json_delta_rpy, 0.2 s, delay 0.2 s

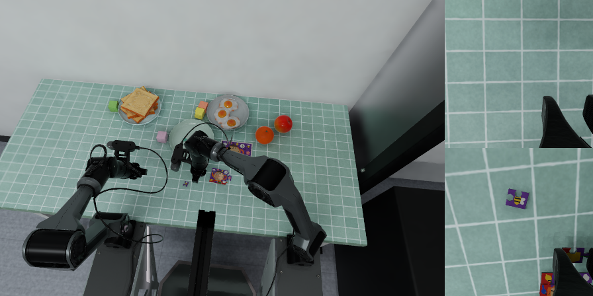R 237 64 38, 0 0 -100, 99 -10 0, 23. L 194 300 81, 34 0 -94, -1 -100 0, 28. Camera -153 -37 979, 46 3 -89, 9 -100 2

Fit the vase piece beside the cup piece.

{"right": {"position": {"x": -0.9, "y": -12.7, "z": 2.4}, "grip": 0.22}}
